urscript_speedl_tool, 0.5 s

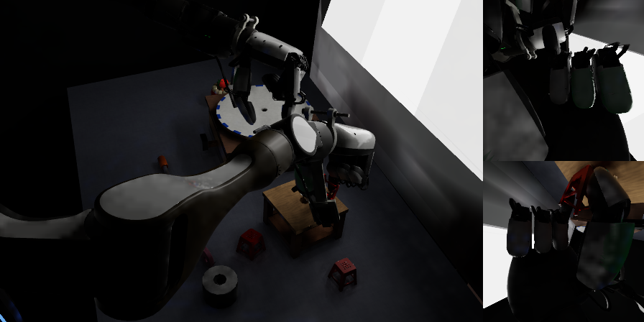R 140 567 603, -22 94 26, -77 0 -64, 26, tips 30 99 69, 32 47 74, 19 75 5, 35 73 -7, 50 72 -24. L 48 473 695, -7 31 -95, 98 -18 -13, 43, tips 38 -113 67, 38 -44 70, 19 -76 8, 34 -74 -5, 46 -74 -24. Camera 667, 0 64 77, 100 0 0

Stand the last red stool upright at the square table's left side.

speedl(in_tool([-0.021, 0.044, -0.145, -0.19, -0.62, 0.89]), a=5) # right
rq_move(229) # right
set_thumb([0.000, 0.000, 0.000]) # right
set_index([0.000, 0.000, 0.000]) # right
set_middle([0.000, 0.000, 0.000]) # right
set_ring([0.000, 0.000, 0.000]) # right
set_little([0.000, 0.000, 0.000]) # right
speedl(in_tool([-0.068, 0.036, 0.033, -0.38, -0.40, -0.76]), a=5) # left
rq_move(86) # left
set_thumb([-0.001, -0.011, 0.000]) # left
set_index([0.000, 0.011, 0.002]) # left
set_middle([0.000, 0.000, 0.000]) # left
set_ring([0.000, 0.000, 0.000]) # left
set_little([0.000, 0.000, 0.000]) # left
